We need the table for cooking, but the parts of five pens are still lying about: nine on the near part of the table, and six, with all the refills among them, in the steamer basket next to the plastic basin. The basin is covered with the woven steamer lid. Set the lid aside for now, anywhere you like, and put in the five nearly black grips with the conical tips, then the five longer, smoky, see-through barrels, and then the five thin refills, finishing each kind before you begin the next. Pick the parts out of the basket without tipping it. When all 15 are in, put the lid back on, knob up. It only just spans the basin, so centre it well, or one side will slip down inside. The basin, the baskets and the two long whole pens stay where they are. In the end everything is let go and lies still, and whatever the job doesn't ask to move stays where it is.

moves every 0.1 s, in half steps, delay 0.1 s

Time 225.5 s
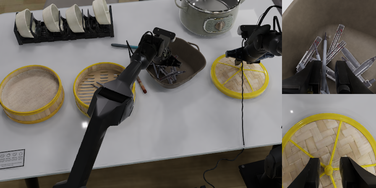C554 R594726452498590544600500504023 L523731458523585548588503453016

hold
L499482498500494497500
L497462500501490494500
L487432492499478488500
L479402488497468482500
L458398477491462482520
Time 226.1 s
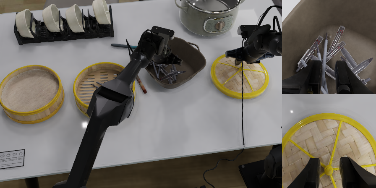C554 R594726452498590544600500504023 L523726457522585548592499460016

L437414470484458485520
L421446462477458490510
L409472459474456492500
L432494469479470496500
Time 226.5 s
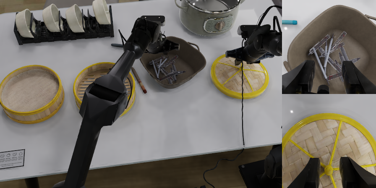C554 R594726452498590544600500504023 L516711452519586546598488481035

L433506468480470497500
L427512463478466497500
L418516454475460496500
L410516453474456495500
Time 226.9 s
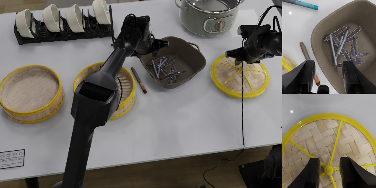C554 R594726452498590544600500504023 L506710446514590540599484501035

L408518451475454496500
L410520450475454496500
L411526449474454499500
L410532447474454499500
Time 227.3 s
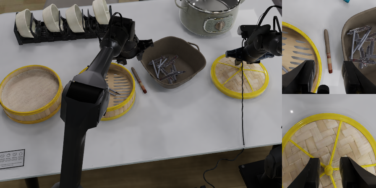C554 R594726452498590544600500504023 L493710440508594534595482527035

L412546446473454500500
L415556447473452500500
L438550461478468504500
L450558467480470503500
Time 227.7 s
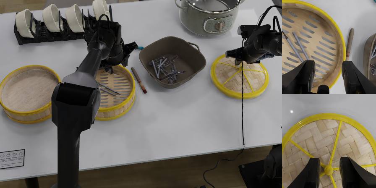C554 R594726452498590544600500504023 L481713433503597526584484551035

L458562471481470504500
L461564472481470504500
L465564476481470504500
L471562482482472506500
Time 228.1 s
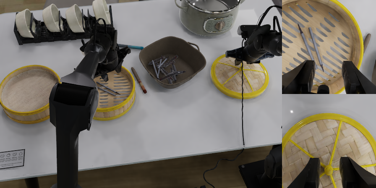C554 R594726452498590544600500504023 L477717430499598521575487565035

L476562481482474506500
L478562481482478506500
L480556480484484505500
L483552480482482506500
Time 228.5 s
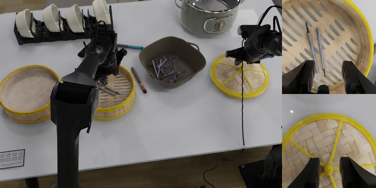C554 R594726452498590544600500504023 L475721430497598518566489574035

L483552480482478506500
L483552480480474507500
L483546480480476507500
L484538479482486506500
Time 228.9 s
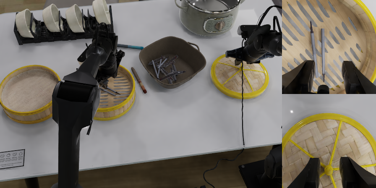C554 R594726452498590544600500504023 L474725430494599516556490582035

L488532477483494508500
L488530477485498506500
L488530477485498506500
L488530477485500506500
